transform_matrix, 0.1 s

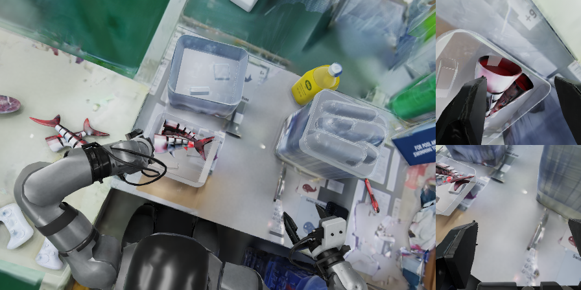R 167 -280 212, 74 33 -59, 37 -93 -5, 80. L 279 129 80, 36 3 -93, 78 55 31, 58. Camera 151 30 843, 21 -13 -97, 16 -97 16
right matrix: 0.562 0.367 0.741 0.167 0.178 -0.929 0.326 -0.280 0.808 -0.052 -0.588 0.212; gripper: 0.080
left matrix: -0.519 0.775 0.360 0.279 0.836 0.548 0.027 0.129 -0.176 0.315 -0.933 0.080; gripper: 0.058

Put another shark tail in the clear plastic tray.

right matrix: 0.563 0.368 0.740 0.167 0.178 -0.928 0.326 -0.280 0.807 -0.052 -0.588 0.212
left matrix: -0.677 0.649 0.347 0.279 0.709 0.701 0.072 0.148 -0.196 0.295 -0.935 0.081
